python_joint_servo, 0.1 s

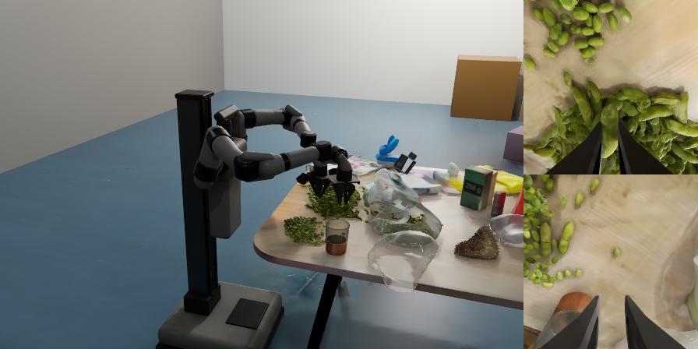R joints -72 40 -50 -96 -12 13 -97, 546 -105 134, 0 0 -100, 86 50 0, 20. L joints -80 46 -69 -121 -4 27 -84, 431 38 90, 0 0 -100, -79 62 0, 12. Torso joints 400. Base. Camera 746 -1729 830, -29 89 -34, 95 30 0
right.servo_j([-1.259, 0.698, -0.880, -1.684, -0.205, 0.229, -1.696])
right.gripper.move(0.020)
left.servo_j([-1.398, 0.806, -1.199, -2.104, -0.066, 0.466, -1.461])
left.gripper.move(0.012)
torso.move(0.400)
base.move(0.000, 0.000, 0.000)

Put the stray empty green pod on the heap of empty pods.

left.servo_j([-1.398, 0.810, -1.197, -2.104, -0.059, 0.448, -1.469])
left.gripper.move(0.008)
